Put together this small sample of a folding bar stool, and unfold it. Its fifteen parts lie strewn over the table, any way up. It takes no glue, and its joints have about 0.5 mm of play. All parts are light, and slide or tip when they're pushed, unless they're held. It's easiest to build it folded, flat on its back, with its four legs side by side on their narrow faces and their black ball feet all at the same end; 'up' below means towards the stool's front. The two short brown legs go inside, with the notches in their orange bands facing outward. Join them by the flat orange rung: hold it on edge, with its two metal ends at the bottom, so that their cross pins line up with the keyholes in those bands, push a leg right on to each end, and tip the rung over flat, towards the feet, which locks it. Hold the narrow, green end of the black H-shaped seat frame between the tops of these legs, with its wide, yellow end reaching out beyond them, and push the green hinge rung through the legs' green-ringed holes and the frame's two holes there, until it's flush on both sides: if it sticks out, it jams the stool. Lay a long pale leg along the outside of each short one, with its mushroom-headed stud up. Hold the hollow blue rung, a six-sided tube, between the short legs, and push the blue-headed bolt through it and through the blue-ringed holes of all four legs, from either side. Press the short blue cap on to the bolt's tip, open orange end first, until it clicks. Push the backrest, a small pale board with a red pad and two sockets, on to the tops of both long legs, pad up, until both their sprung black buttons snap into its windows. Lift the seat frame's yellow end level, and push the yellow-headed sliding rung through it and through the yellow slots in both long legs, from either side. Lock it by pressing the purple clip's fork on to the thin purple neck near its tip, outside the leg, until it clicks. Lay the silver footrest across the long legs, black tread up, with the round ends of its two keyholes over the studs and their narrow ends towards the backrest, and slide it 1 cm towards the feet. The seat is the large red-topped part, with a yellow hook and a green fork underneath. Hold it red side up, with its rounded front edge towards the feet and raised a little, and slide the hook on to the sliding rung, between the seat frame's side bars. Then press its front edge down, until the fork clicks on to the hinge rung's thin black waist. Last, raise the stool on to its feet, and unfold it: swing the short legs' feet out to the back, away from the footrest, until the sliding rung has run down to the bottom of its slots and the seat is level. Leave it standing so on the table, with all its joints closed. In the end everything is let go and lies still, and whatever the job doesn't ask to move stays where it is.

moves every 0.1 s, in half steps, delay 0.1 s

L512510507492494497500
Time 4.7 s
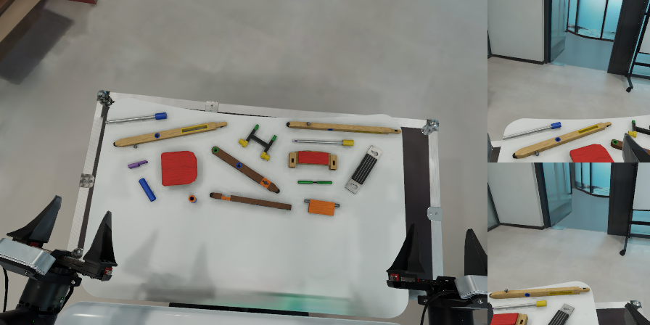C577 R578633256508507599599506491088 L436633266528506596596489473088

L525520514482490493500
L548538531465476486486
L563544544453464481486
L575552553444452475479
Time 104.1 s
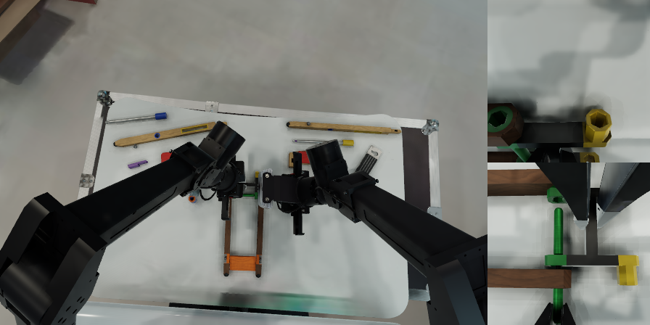C577 R515689276441581503504499600006 L500690283538593498504501600008

R492496498500500494494
R492498498500496496494
R494498498498492496494
R494500496498490502494
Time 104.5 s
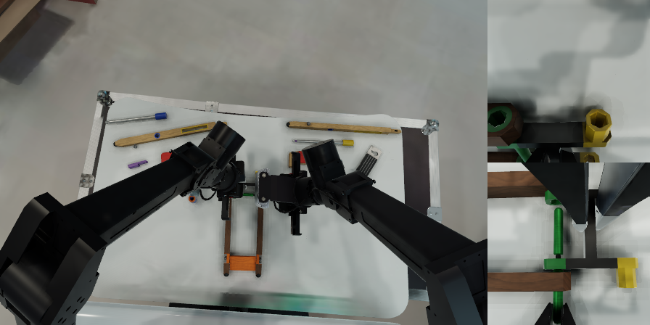C577 R515689276444583503505499600006 L500690283538593498504500600008

R494502496500490506494
R494502494499494510494
R492500497499498512494
R492500495499502510494
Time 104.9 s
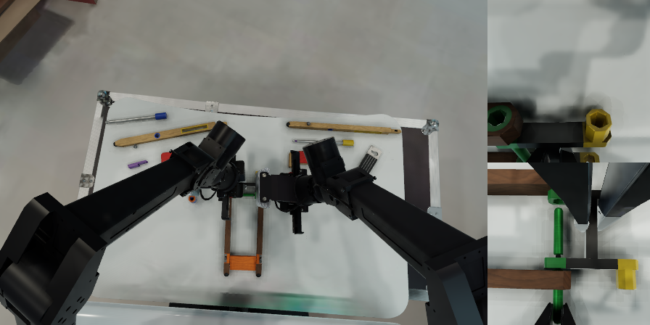C577 R515689277443582502502499600006 L500690283538592498504500600008

R490500495499504510494
R490498495498502504494
R492496497498498500494
R488496497
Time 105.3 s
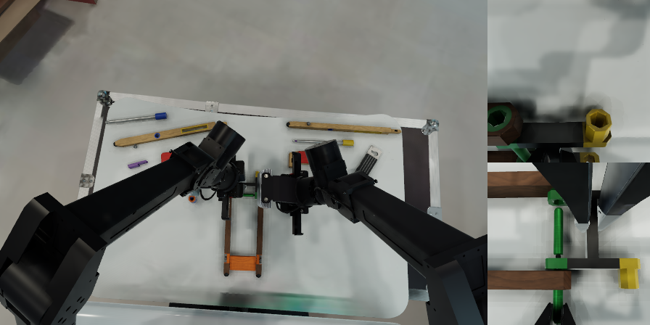C577 R515689276442581503504499600006 L500690283538593498504500600008

R486498497
R482498497
R480498497
R480498497
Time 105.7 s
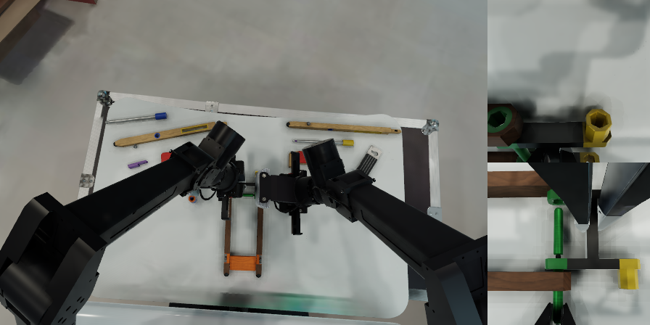C577 R514689276443582503504499600006 L500690283537593498504500600008

R482498497
R488498497
R492500497
R492500497
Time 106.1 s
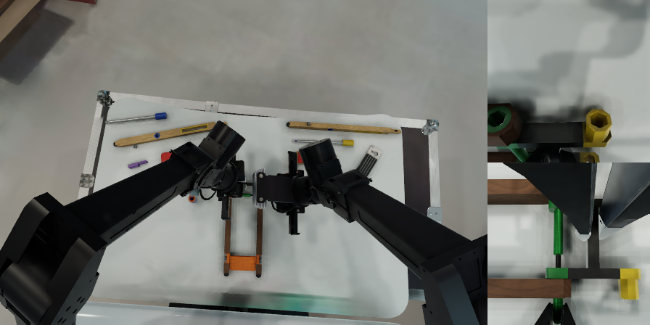C577 R513689276443582503503499600006 L500690283538593498504500600008

R492500497
R494500498
R494498498
R496498498
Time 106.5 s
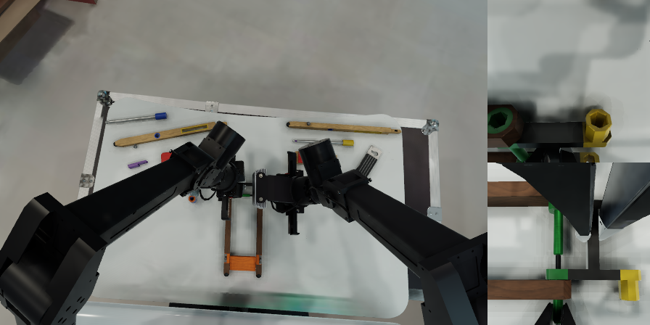C577 R513689276442582502503499600006 L500690283537593498504500600008

R496498498
R496498498
R496498498
R496498498
R496498498
R496498498
hold
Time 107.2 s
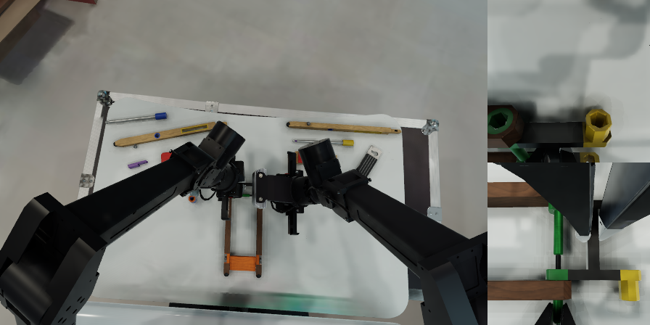C577 R513689276442582502503500600006 L500690283537593498504501600008

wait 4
R498498498500500500514
R498498498500500500514
R506500502500500498511
R512502505
R518504507502502494500
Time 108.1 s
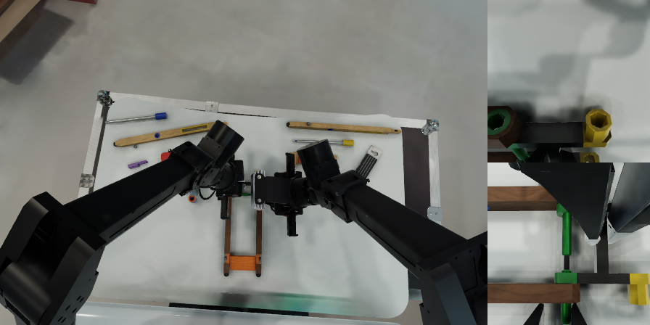C577 R512689275442581501502501600018 L500690283538593498504500600008

R522504507502502492500
R526506506502502492500
R525506508503504492500
R525508508503504490500 L494502500
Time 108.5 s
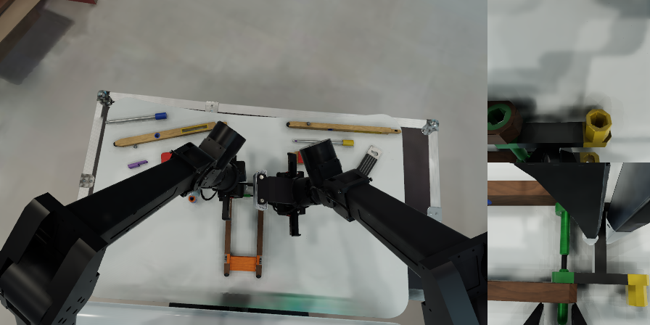C577 R513689275442581500501501600018 L501690283539592498505501600008

R526508506501504488500 L492504502
R526508506501504488500 L492502504
R526508506501504490500 L492502502
R526508506501506490500 L490504503
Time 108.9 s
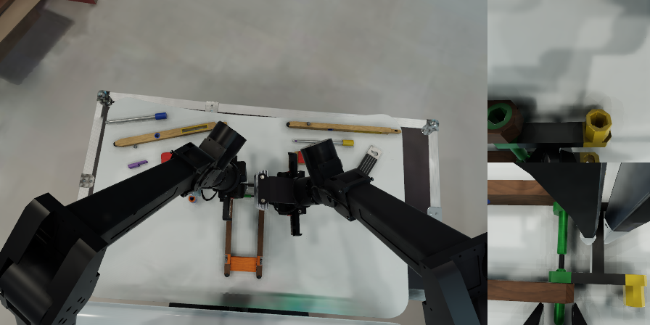C577 R514689275442581500501501600018 L501690283539592497505501600008

R524508506501506490500 L492504502
R522508507501506490500 L492504502
R522508507501506490500 L492504502
R520508505501504490500 L494502502
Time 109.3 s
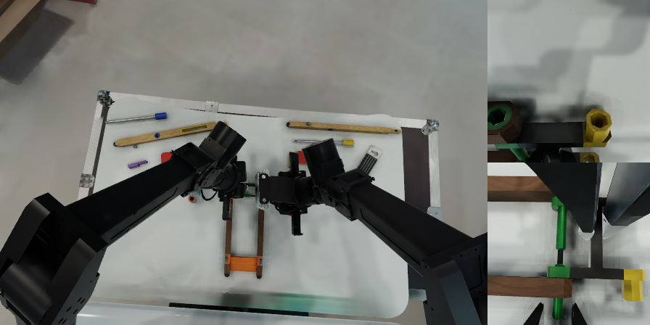C577 R515689276443582501502500600018 L501690283539592498505501600008

R512506501500502492500 L496502502
R506502500
hold
hold
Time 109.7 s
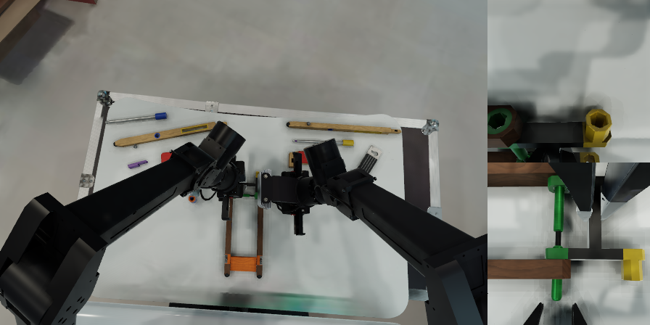C577 R517690276446584501503500600018 L500690283538592498504500600008

hold
R500500500500500500481
R500500500500500500481
R498500500500500500493
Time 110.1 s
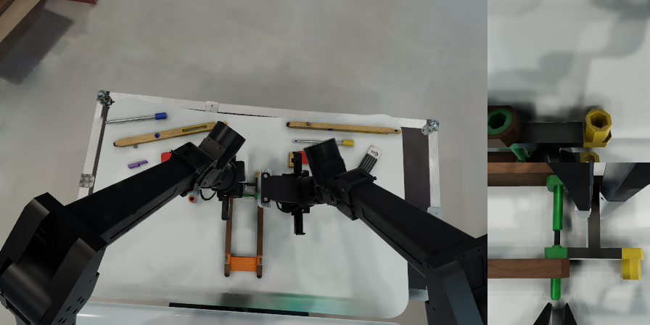C577 R517690276446584502503500600003 L500690283538592498504500600008

hold
R494500498
R490502499
R486500499
R486500501500502502500
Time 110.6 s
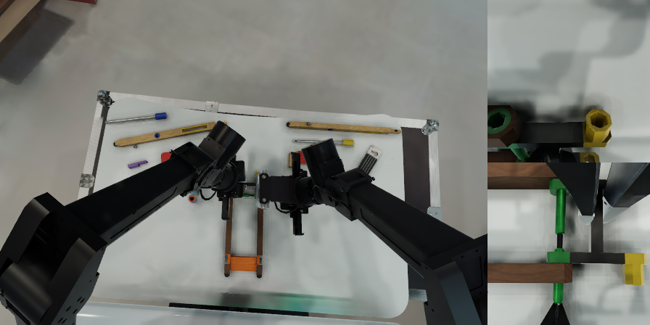C577 R516690276446584501502500600000 L500690283538593498504500600008

R484502501
R484502501
R486504501
R486504501
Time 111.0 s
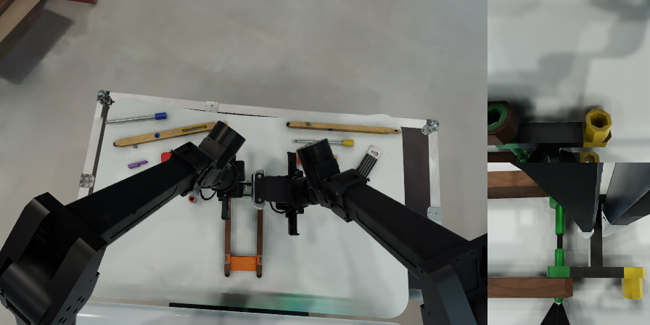C577 R513690276446584502503499600000 L500690283538593498504500600008

R490504501
R490504501
R494504500
R494504500
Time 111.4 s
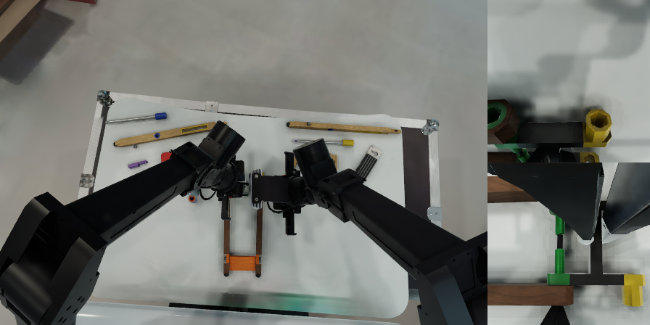C577 R512689276446584502503499600000 L500690283538593498504500600008

R496504500
R496504500
R496504498
R496504498
R496504498
R496502498
hold
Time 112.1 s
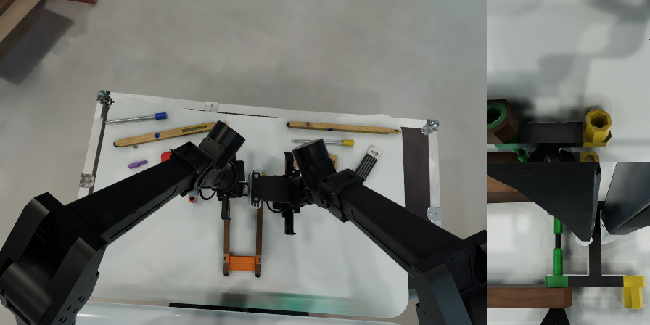C577 R512690276446584502504499600000 L500690283538593498504500600008

hold
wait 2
R500498500 L500500498500500500514
R502498500 L500500498500500500512
R506498500 L496492500500500500509
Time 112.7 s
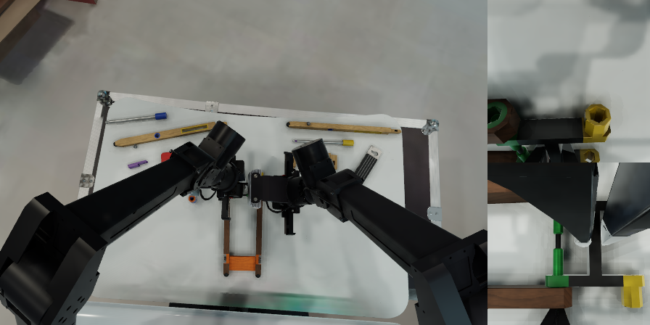C577 R512690276446584502503500600000 L501690283538592498504501600014

R510498503500498500500 L488488501
R510498503 L482478501
R510500503 L480470501
R508500502 L476476497
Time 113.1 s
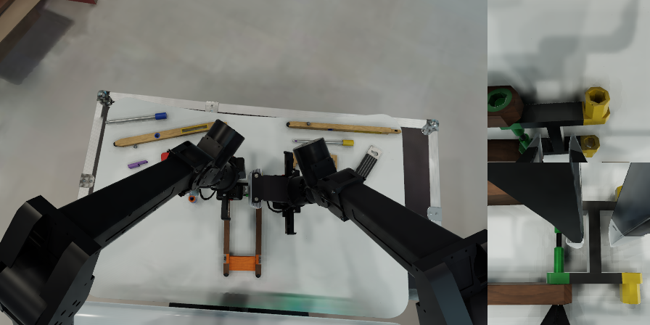C577 R512690276445583502502500600000 L500687283539592498504501600019

R508502502 L474486494
R508502502 L457496487500498504491
R508502502 L445498479502498504491
R508500502 L443498482502498504492
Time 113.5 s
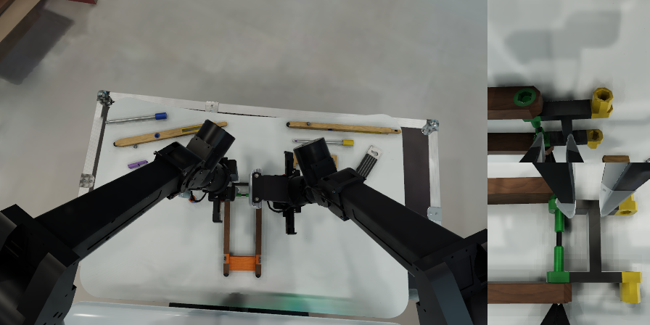C577 R512690276445583501502500600000 L495685281539592497504501600012

R504500500 L453498487
L463500492
R502500500502502496500 L476504494502500502496
R502500500502502492500 L482508497
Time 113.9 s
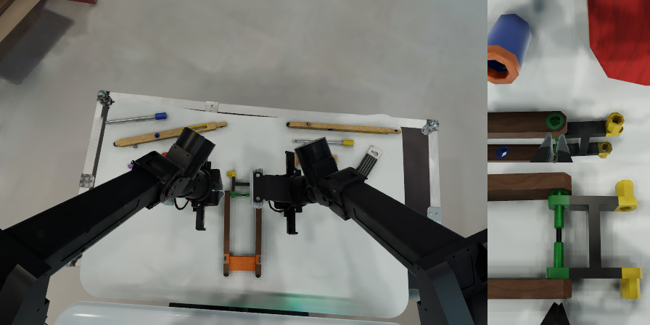C577 R513690276445584501502500600000 L488685278538592498503501600002

R500500500501502488500 L486516499
R500498502499500488500 L490518501
R500498504499502488500 L494518502
R502500502499502488500 L492520500
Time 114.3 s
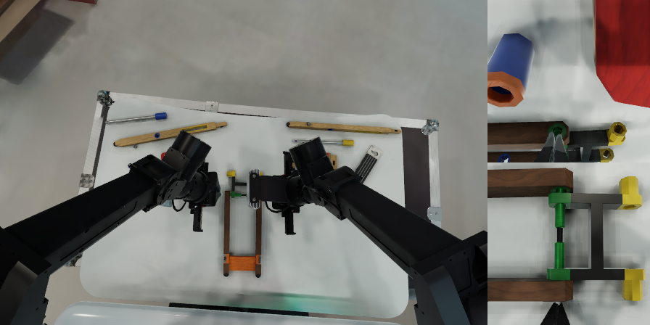C577 R512690276450587501502500600000 L487687277539592499503500600000

R500502498499502484500 L492520498
R500502498499502482500 L492522498
R500502498499502486500 L492516498
R504504498499502488500 L492510500
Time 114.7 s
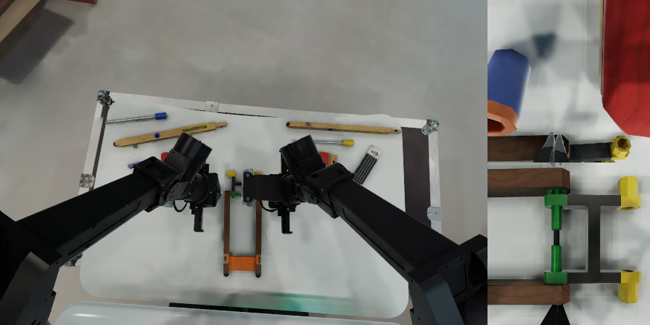C577 R512689277457590501502499600000 L487689277539592499503500600000

R504504500499502490500 L492506500
R502504500500500492500 L492506500
L492506500
R502504500 L492506500
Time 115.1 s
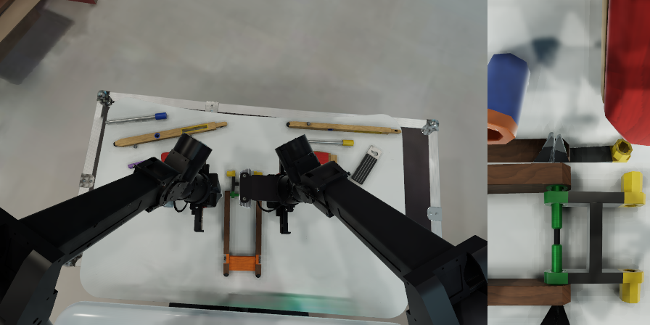C577 R512690276462592501502500600000 L487690277539592499503500600000

R502502500 L494504500
L494502498
L496502498
L496502500
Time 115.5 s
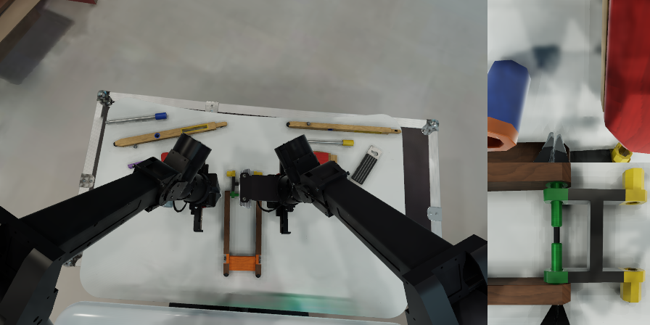C577 R512690276462593501502500600000 L486690277538592499503500600000

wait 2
L502500500
L504500500
L508500500
R498500500 L510500499
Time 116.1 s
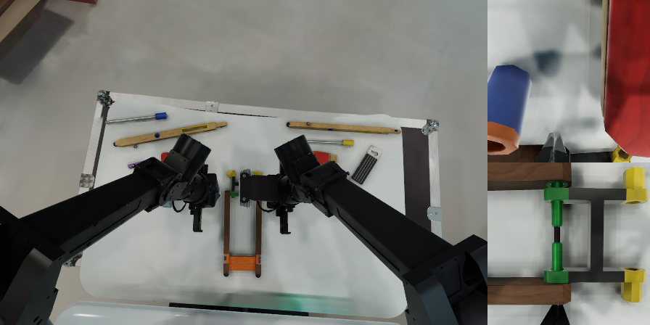C577 R512690276463593501502500600000 L486690277537593499503500600000

R494500500 L514500499
R492500500 L514500499
R492500500 L514500499
R492500500 L512500499
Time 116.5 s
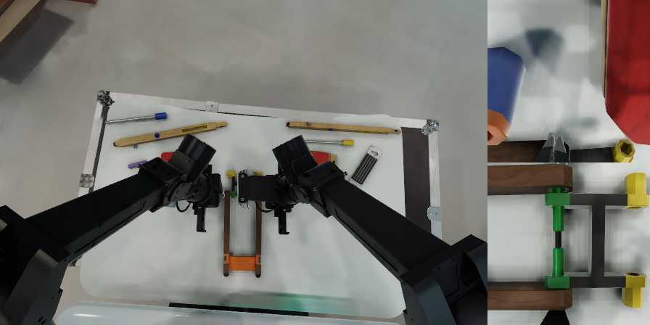C577 R512690276463593501502500600000 L488690277537593499504499600000

R494500502 L510500499
R494500502 L508500500
R496498500 L506500500
R496498500 L506498500
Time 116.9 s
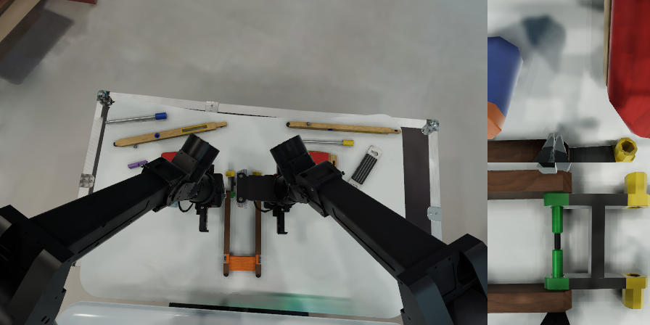C577 R511690276463593501503500600000 L489691277537593499504500600000

R496498500 L506498500
R496498500 L506498498
R496498500 L506498498
R496498500 L506498500
R496498500 L506498500
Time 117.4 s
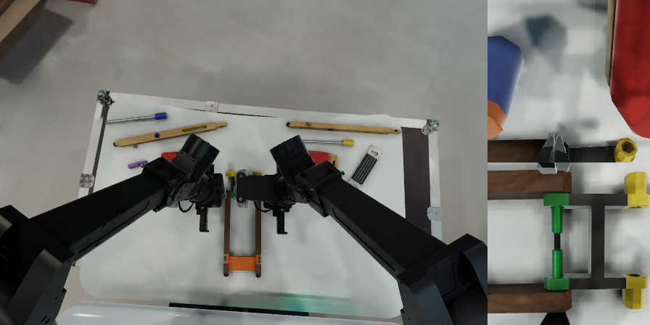C577 R511690276464593501503500600000 L489691277536593499503500600000

R496498500 L506498500
R496498500 L506498500
R496498500 L506498500
R496498500 L506498500
L506500500
L504498500
L504498500
L504500500
L504500500
L504498500
L504498500
L504500500
L504500500
R500498500 L502498500
R502498500 L500498500
R508494500 L494494498
R514488499 L488490499
R518474499 L482474501
R522462501 L478460503
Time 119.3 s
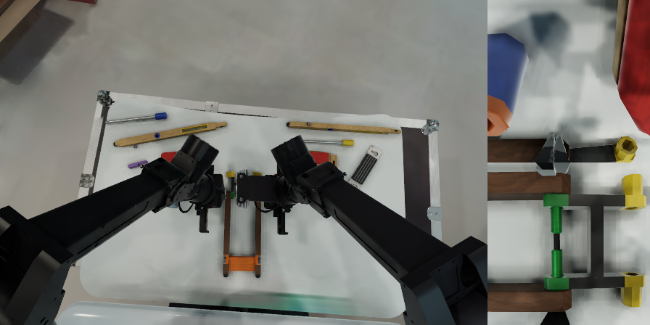C577 R511689276462593501502500600000 L489690277538593499503500600000

R528466500498506496500 L476462501
R532474504496512494500 L474472502500498506500
R547490513487534491514 L474488500500498508500
R559500522479554487506 L476498501501496510500
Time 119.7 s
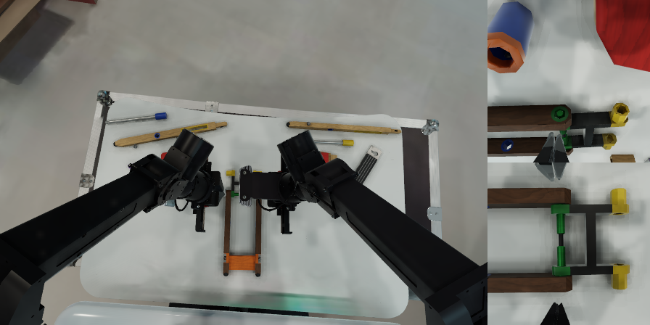C577 R512682277460592502505500600001 L489683277541591499504500600000

R576506531471578486505 L476502501501496510500
R589510539469592482500 L476502501501496510500
R597514540465600482506 L476504503501498510500
R597514538465602482505 L476504503501498510500
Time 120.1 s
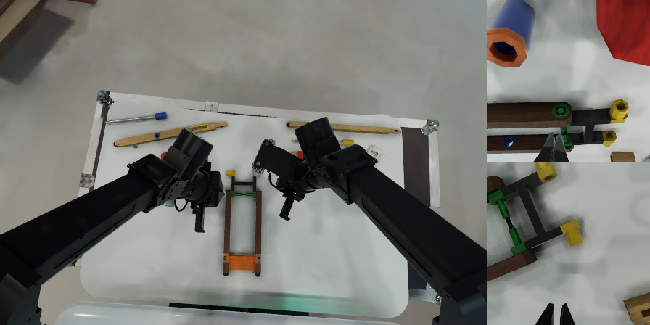C577 R521681284464593505548514587006 L489683277540591499504500600000

R594512536467604484507 L480502503500498508500
R594512534467604484500 L488500503
R596510536469604484506 L494500502
R596510534469604484500 L496502502
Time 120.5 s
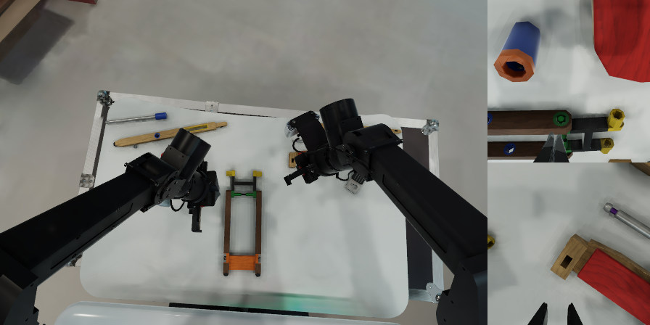C577 R533681292471596507588524540014 L486683277537593499503500600000

R596510532471604484506
R596510530471606484505
R596510528473606486506
R596510528475606486500
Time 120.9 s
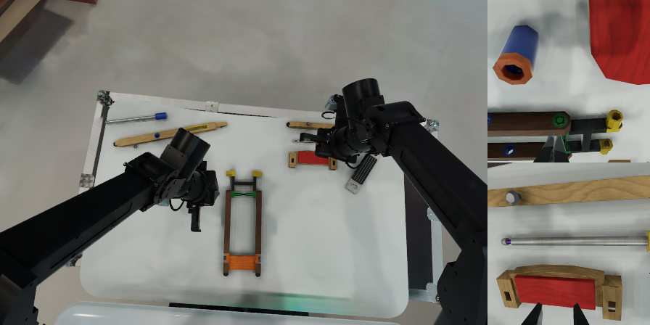C577 R546681300479597508595522478021 L486683277537593499503500600000

R598508528477606485500
R598508528477606483500
R598508526477606483500
R598508522477606485500
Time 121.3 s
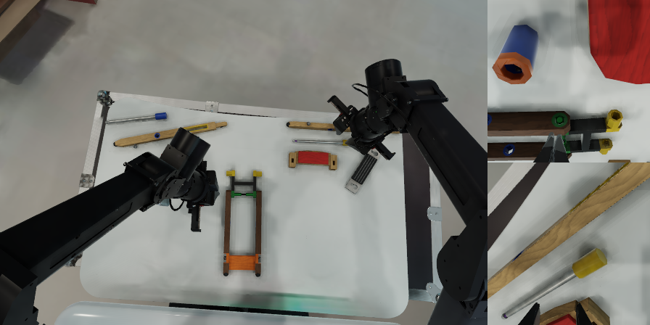C577 R558681309487599507564514424024 L486683278537593499503500600000

R595506518479602485500
R591506516481598483500
R576508505483576483500
R564508496485556485500
